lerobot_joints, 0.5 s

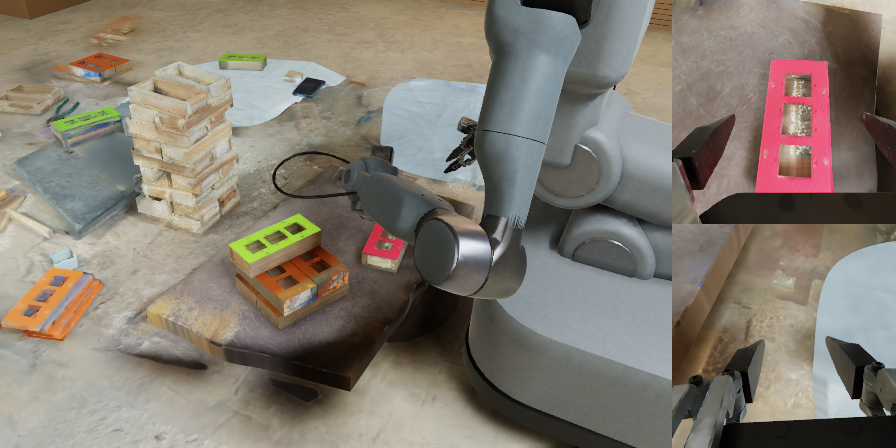R joints -86 24 -9 83 54 13 7, 303 -458 74, 66 7 -75, 25 -96 13, 54. L joints 63 -58 12 -99 4 24 37, 305 -47 149, 17 -69 -70, -97 -24 0, 101. Camera -144 1025 927, 39 -72 -57, -88 -47 0
{"right_j1.pos": -85.5, "right_j2.pos": 24.1, "right_j3.pos": -9.2, "right_j4.pos": 82.9, "right_j5.pos": 53.5, "right_j6.pos": 12.9, "right_j7.pos": 7.3, "right_grip.pos": 53, "left_j1.pos": 63.2, "left_j2.pos": -58.4, "left_j3.pos": 11.7, "left_j4.pos": -99.3, "left_j5.pos": 3.6, "left_j6.pos": 23.9, "left_j7.pos": 37.3, "left_grip.pos": 100}

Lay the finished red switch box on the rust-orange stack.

{"right_j1.pos": -85.6, "right_j2.pos": 25.4, "right_j3.pos": -9.1, "right_j4.pos": 79.6, "right_j5.pos": 53.8, "right_j6.pos": 14.6, "right_j7.pos": 6.4, "right_grip.pos": 52, "left_j1.pos": 60.0, "left_j2.pos": -60.0, "left_j3.pos": 14.0, "left_j4.pos": -96.3, "left_j5.pos": 4.8, "left_j6.pos": 23.0, "left_j7.pos": 39.6, "left_grip.pos": 100}
